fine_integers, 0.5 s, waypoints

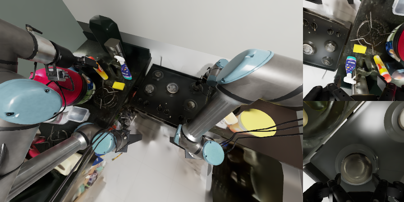R 595 -429 67, 10 4 -99, -43 91 0, 77. L 370 366 525, 49 -1 -87, 0 100 -1, 87. Camera 68 8 855, 36 7 -93, 7 -100 -4
59501,-42935,6682,-6620,29651,287,7740,36997,36614,52499,-78,26335,-120,8698

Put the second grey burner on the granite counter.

59210,-42696,2740,-6613,29679,317,7760,36997,36613,52500,-77,26335,-121,8698
